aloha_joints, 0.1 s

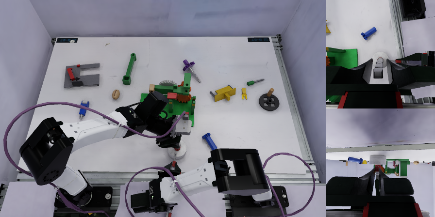R joints 96 114 67 -56 37 -68, 100 -13 51, 60 -12 -79, 20 98 1, 11. L joints -50 89 53 -14 37 36, 179 -34 109, -13 -78 -61, -99 17 0, 41. Camera -155 3 955, 48 2 -88, 0 -100 -2
[-0.870, 1.555, 0.924, -0.238, 0.638, 0.633, 0.49, 1.671, 1.984, 1.161, -0.972, 0.647, -1.189, 0.13]

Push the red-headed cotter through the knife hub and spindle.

[-0.871, 1.556, 0.911, -0.222, 0.636, 0.633, 0.50, 1.671, 1.984, 1.161, -0.972, 0.647, -1.189, 0.00]
